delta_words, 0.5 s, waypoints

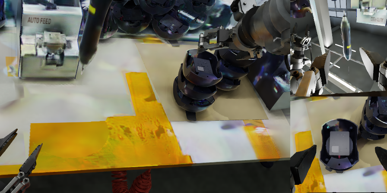R 321 580 705, -3 87 50, 100 0 6, 88. L -29 645 454, 42 -26 87, -90 0 44, 44. Camera 737, 20 71 67, 96 -27 0

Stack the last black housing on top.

R right 17 up 40 near 21 tipaway 8 ccw 1 open 1 L right 0 tipaway 0 open 1
